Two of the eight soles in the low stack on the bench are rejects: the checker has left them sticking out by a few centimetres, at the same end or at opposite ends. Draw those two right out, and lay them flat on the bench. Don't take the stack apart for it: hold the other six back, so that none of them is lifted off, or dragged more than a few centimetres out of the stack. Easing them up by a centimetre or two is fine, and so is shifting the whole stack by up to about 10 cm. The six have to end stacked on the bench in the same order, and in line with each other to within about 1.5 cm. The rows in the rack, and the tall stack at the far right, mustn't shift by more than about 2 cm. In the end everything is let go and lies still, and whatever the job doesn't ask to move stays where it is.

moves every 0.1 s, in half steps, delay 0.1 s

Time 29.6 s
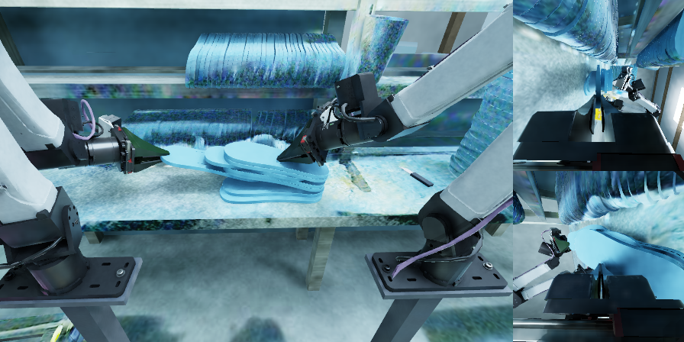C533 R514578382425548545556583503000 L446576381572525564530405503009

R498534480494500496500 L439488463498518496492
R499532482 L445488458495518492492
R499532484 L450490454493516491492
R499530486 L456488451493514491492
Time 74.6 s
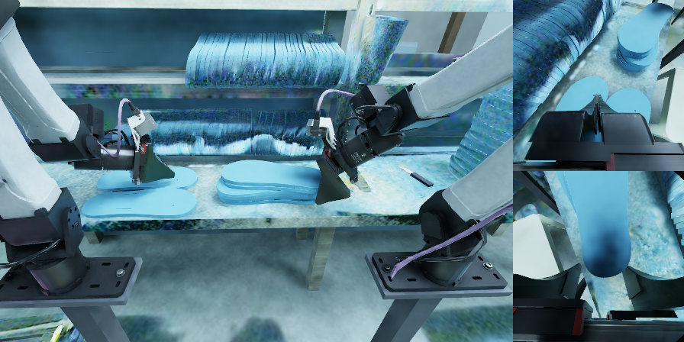C533 R536593372430569518528504596086 L449591382582532547550501413000

R493480519510502505500 L509486481497506492500
R493480519510502505500 L509486481497506492500
R493482519510502505500 L509486481497506492500
R493482519510502505500 L507486483499506492500
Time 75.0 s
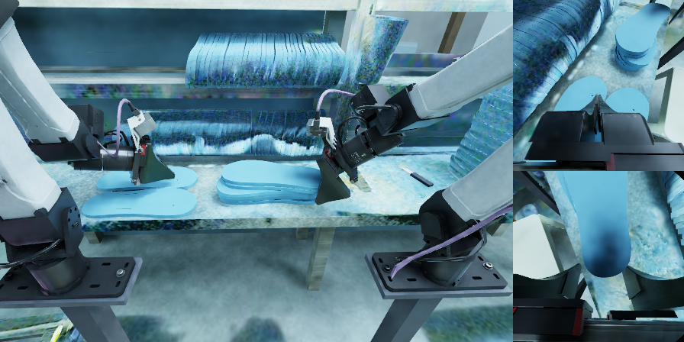C533 R536593372430569518528504596086 L449591381583532547549500413000

R493480519510502505500 L507486485499506492500
R493482519510502505500 L507486485499506492500
R493482519510502505500 L507486485499506492500
R493480519510502505500 L507486487499506492500
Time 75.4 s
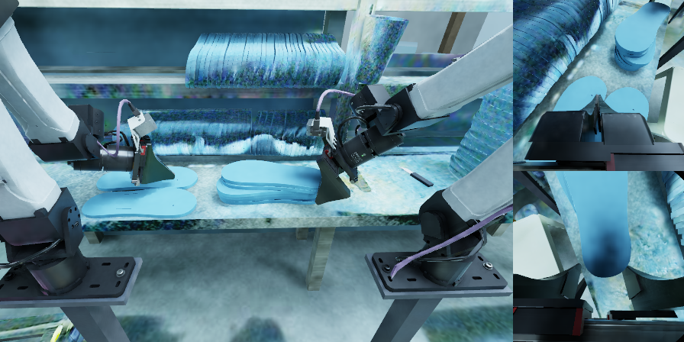C533 R536593372430569518528504596086 L449591381583532546549500413000

R493480519510502505500 L507484487499504490500
R493482519510502505500 L507484487499504490500
R493482519510502505500 L507484487499504490500
R493480519510502505500 L507484487499504490500
R493480519510502505500 L507484487499504490500
R493482519510502505500 L507484487499504490500
R493480519510502505500 L507484487499506490500
R493482519510502505500 L507484487499504490500
R493482519510502505500 L507486487499504492500
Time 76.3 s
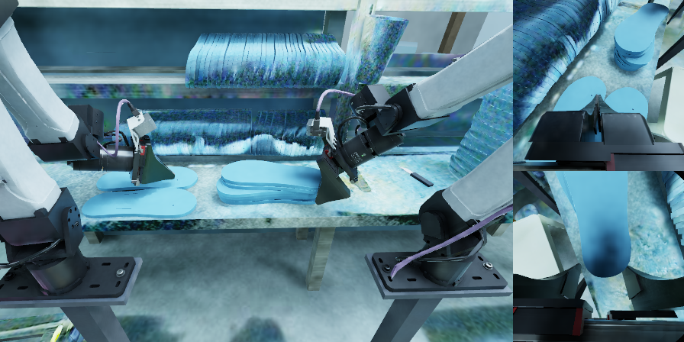C533 R536593372430569518528504596086 L449590381583531546548500412000

R493480519510502505500 L507488489500504494500
R493480519510502505500 L505490490500504494500
R493482519510502505500 L505492490498504494500
R493482519510502505500 L505492488498504494500
R493480519510502505500 L505492490498502494500
R494482525510502505500 L505492490498502494500
R494482529510502505500 L505492490498502494500
R494482529510502505493 L505492490498504494500
R494482529510502505493 L505492490498504494500
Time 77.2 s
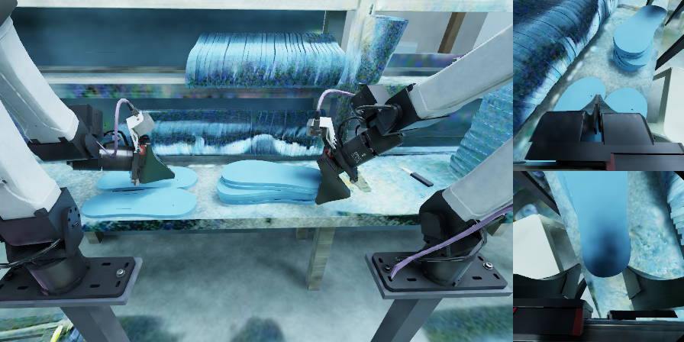C533 R537593372430569518528504596085 L449590381583531546548500412000

R492480529510502505495 L505492490498502494500
R492480527510502505500 L505492490498502494500
R492480527510502505500 L505492490498502494500
R492480527510502505500 L505492490498502494500
R492480527510502505494 L505492490498502494500
R492480527510502505494 L505492490498502494500
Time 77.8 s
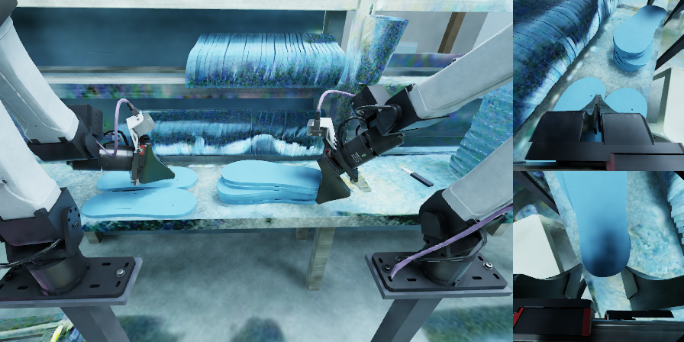C533 R537593372430569518529504596079 L449590381584531546548500412000

R492480525510502505500 L505492490498502494500
R494482523508502505500 L505492490
R495486516506502504500 L503496490
R495488514 L503502490
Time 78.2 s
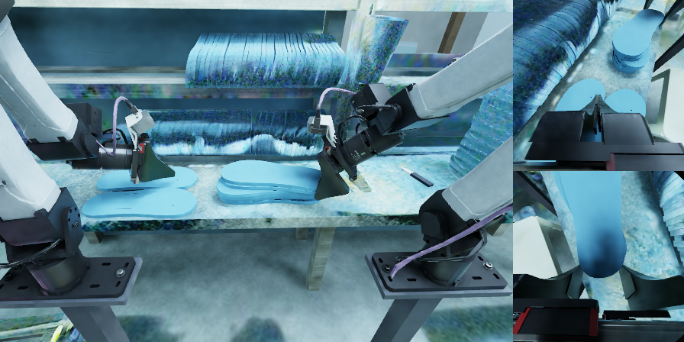C533 R536592374429568520529502596074 L450588381584529545547500412000

R495488512504498502500 L501504490
R495490512 L501506490
R493490515502494502500 L501506490
R493492515502490502500 L501506492
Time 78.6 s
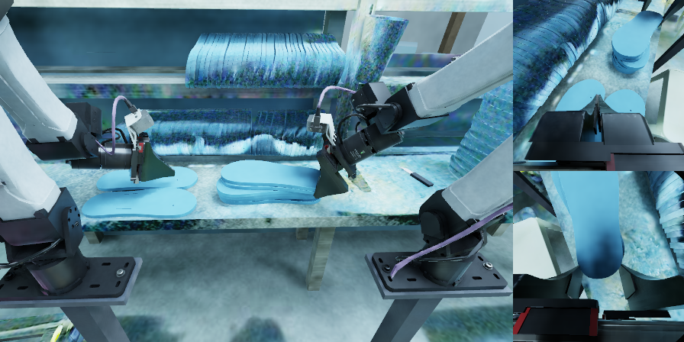C533 R536591375428567520529502596074 L450588381584529545547500412000

R491492515502488500500 L501506492
R491492513502486500500 L501506492
R493496509500484500500 L501506492
R494498504500484498500 L501506492
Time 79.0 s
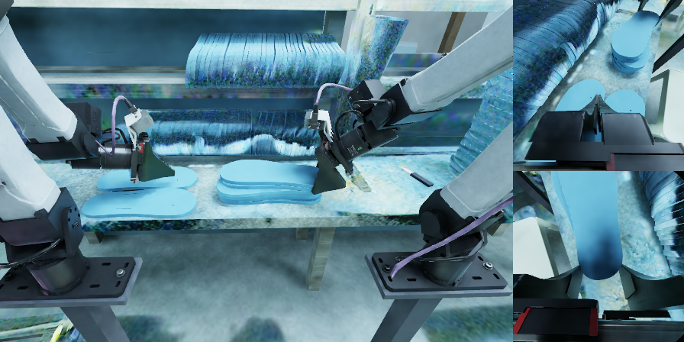C533 R534591378427566518524501597074 L450588381584529545547500412000

R496498500500486500500 L501506492
R498498498500488498500 L501506492
R498498494498492498500 L501506492
R500498494498494498500 L502504494
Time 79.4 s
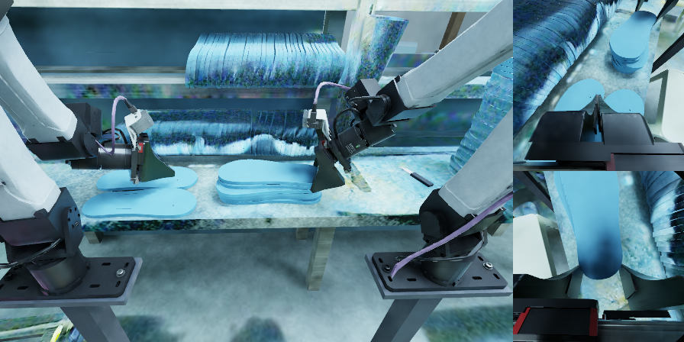C533 R534591379426566514519500598074 L450588380585529545547499412000

R500500494 L502504494
R499500492 L502504496
R500500494 L502504496
R499500492 L502504496
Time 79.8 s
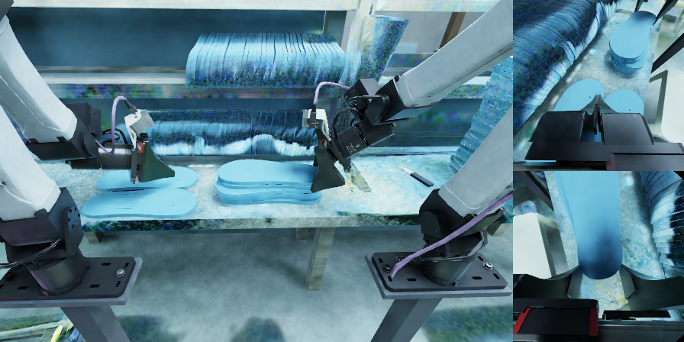C533 R534591379426566514518499598074 L450588380585529545547499412000

R499500492 L502504496
R500498494 L502504496
R500500494 L502504496
R499500492 L502502496
R500500494
R500500494
R499500492
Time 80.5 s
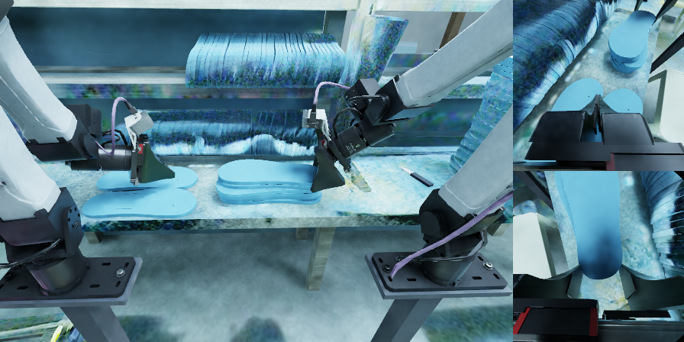C533 R533591379426566514518499598074 L450589380585529545547498412000

R499500492
R500500494
R500500494
R499498492
R499498492
R499500492
R500500494
R500500494
R500500494
R500498494
R499500492
R499500492
R500500494
R500500494496498500494
R500500494496498500494
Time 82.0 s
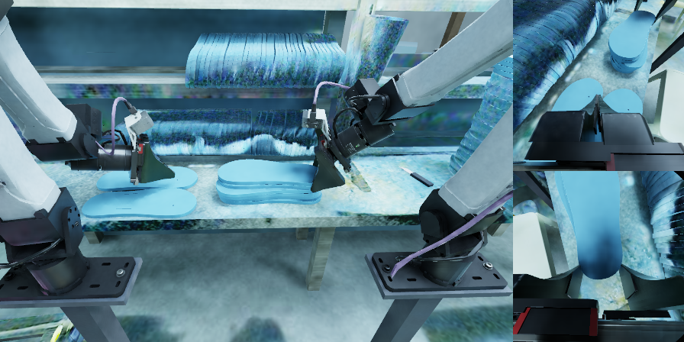C533 R533591379426566514517499598074 L450589380585529545547498412000

R500500494496498500494
R501500492496500500505
R502500494
R502500494496498500500
R502500494
R499500492496494500500
R499500492498490500500
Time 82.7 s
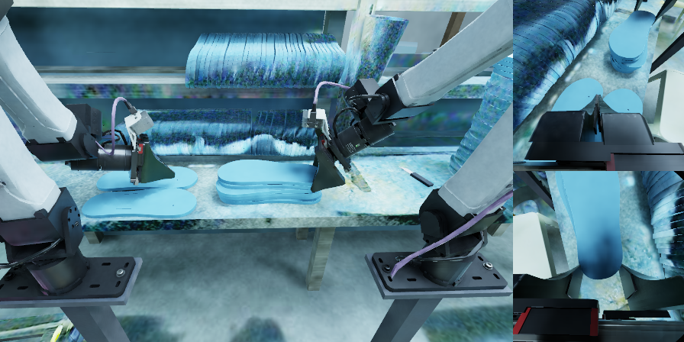C533 R533590379426566513517500599074 L450589380585529545547498412000

R499500492498488500500
R501500492498488500500
R501500492496486500500
R501500490496486500500
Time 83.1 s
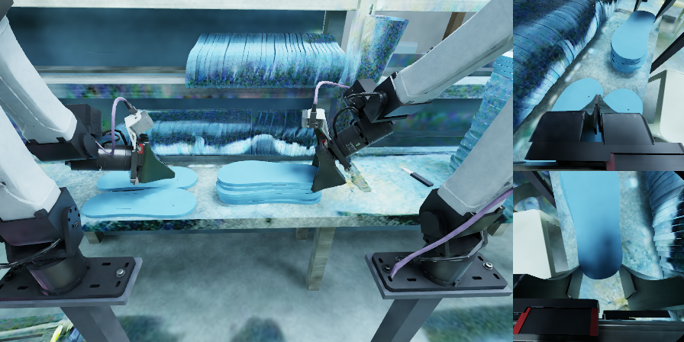C533 R533591379425566509512500599074 L450589380585529545547498412000

R499500490496490500500
R501500488498494500500
R501498490
R501498492
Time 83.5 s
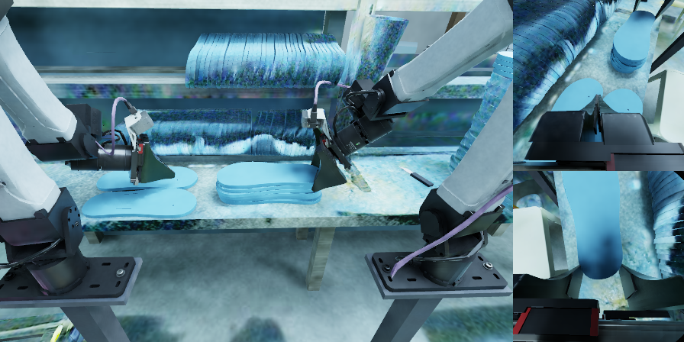C533 R533591379425566507508499600074 L450589380585529545547498412000

R501498492
R501498492
R499498492
R501498492
R501498492
R501498492
R501498492
R501498492
R499498492
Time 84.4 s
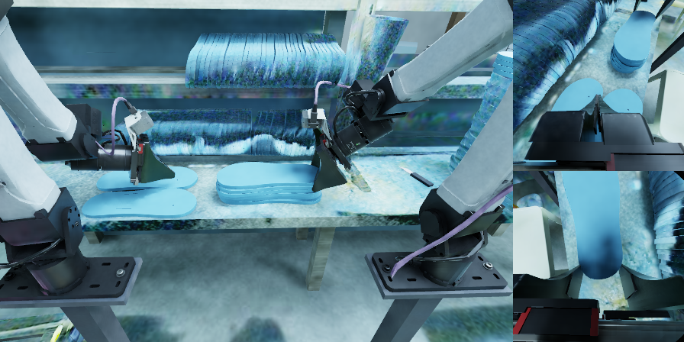C533 R533591379425566506508499600074 L450589380585529545547498412000

R500498494
R500498494
R500498494
R500498494
R500498494
R500498494
R500498496
R502498496
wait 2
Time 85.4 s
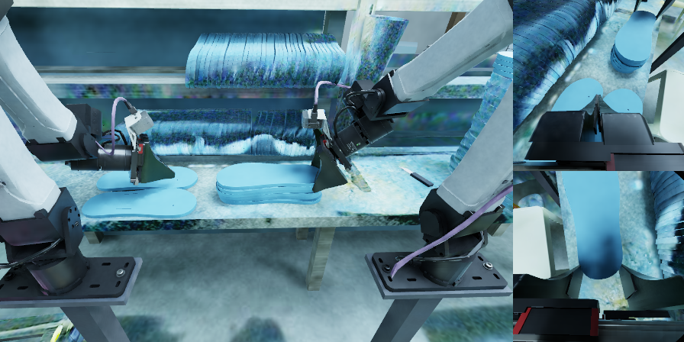C533 R533590379425566505507500600074 L450589380585529545547498412000

hold
hold
hold
hold
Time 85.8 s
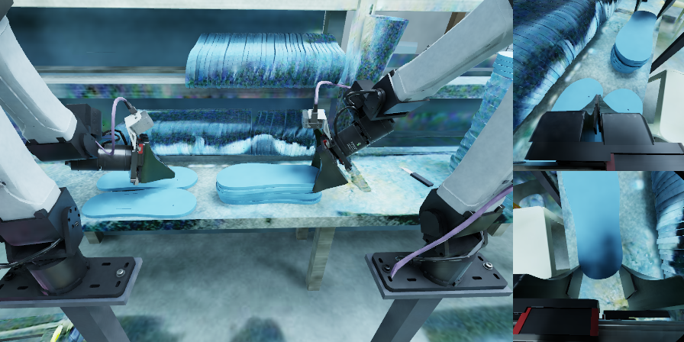C533 R533590378425566505507501600074 L450589380585529545547498412000

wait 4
R500500502500504500500
R500500504
R500500504502506500500
R500502504502508500500
R500502502500508500500
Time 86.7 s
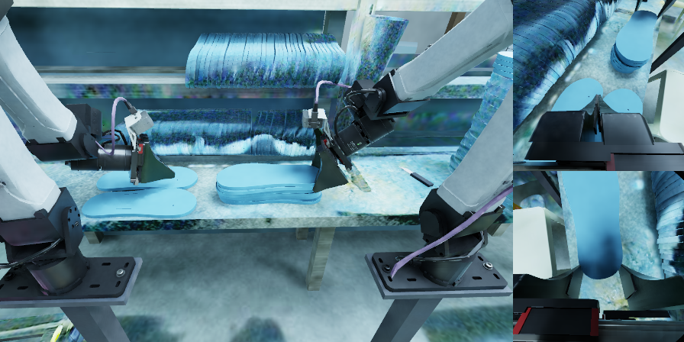C533 R533590378425566505508501600074 L450589380585529545547498412000

R500506502500506500500
R502510502
R502510502
R502510502
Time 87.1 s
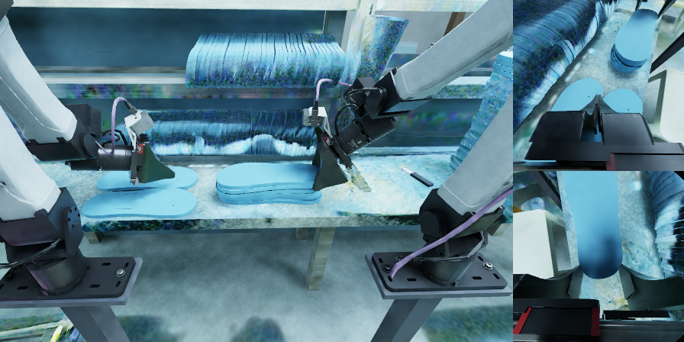C533 R533589378424565506509502600073 L450589380585529545547498412000

R502510502
R500510502
R500510502
R502510502
R502510502
R502510502
R502510502
R502510502
R500510502
R502510502
R500510502
R502508502
R502508502
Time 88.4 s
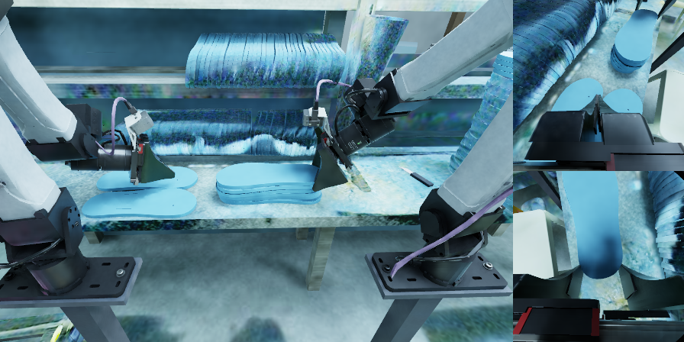C533 R533589378424565506510502599073 L450589380585529545547498412000

R502508502
R500508502
R500508502
R502508502
R502508504
R502508504
R500508502
R500508502
R500508502502502498515 L494494498500500502514
R502508504502504498515 L490488497500500502508
R502508504502504498510 L480478496500500504527
R502508504 L470470496500498504519
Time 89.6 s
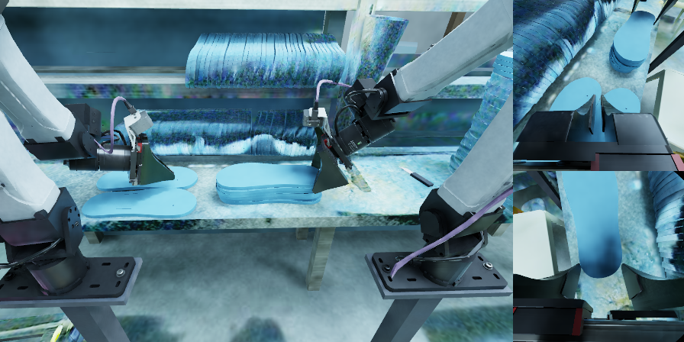C533 R533590378424565506510502599086 L450588378584530545547497412013

R518506503504506502500 L463464495500500506540
R534504503505512508500 L463464487500502504527
R554498500507516511500 L462468481498504502540
R564490499507516517500 L464472473496504500527
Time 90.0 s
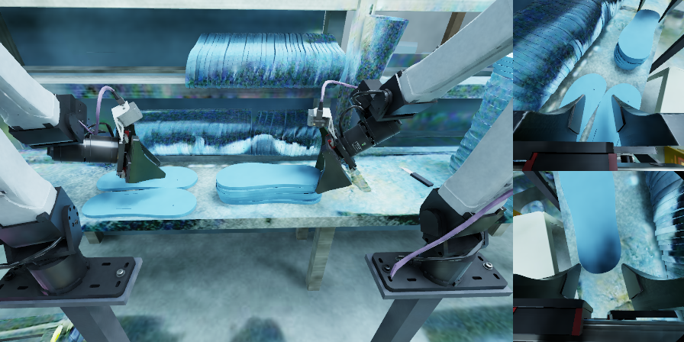C533 R537590378424564510516503599087 L443584379581533548550500414060

R562484493509512517500 L470474472496504500523
R553486484505506518500 L478478474496506498508
R538490471501502516500 L484480475496506498500
R518498470499496512500 L493484483498506496500
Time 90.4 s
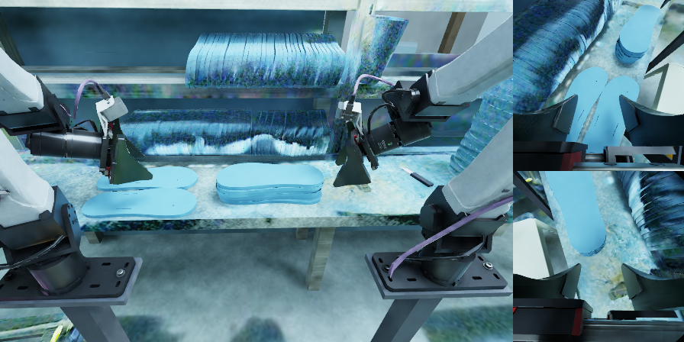C533 R548586381421557524527498596087 L436581376580536548551501414086

R512498469499496510500 L493488487498504496500
R512498471497498510500 L493490489496502496500
R516498475497502510500 L490488495
R512498475497502510500 L490488497
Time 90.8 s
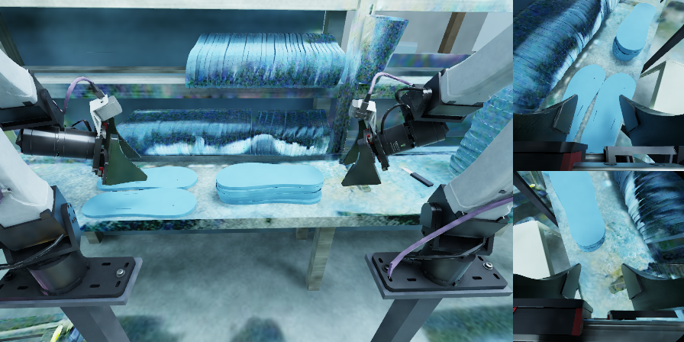C533 R552584379419553526529498596087 L435580374580537547550501413086

R506500475497500508500 L490490499
R504500476497500508500 L490492497
R506500475497502510500 L490490499
R506500475497502510500 L490490499
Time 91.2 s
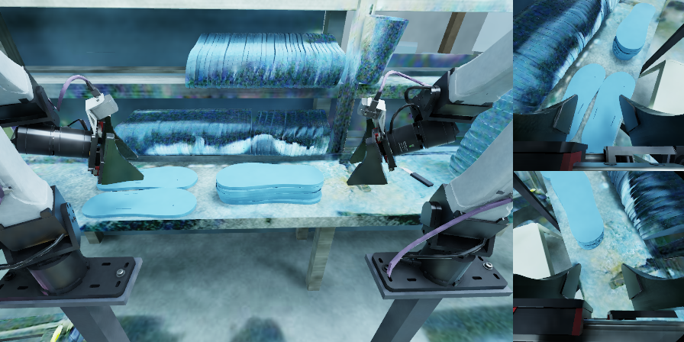C533 R555583378419551529532497595087 L434579373580537547550501413086

R500502478495500510500 L494492498
R494504478495498508500 L496494498
R492506481494498506500 L498494500
R493508483494498504500 L498494502
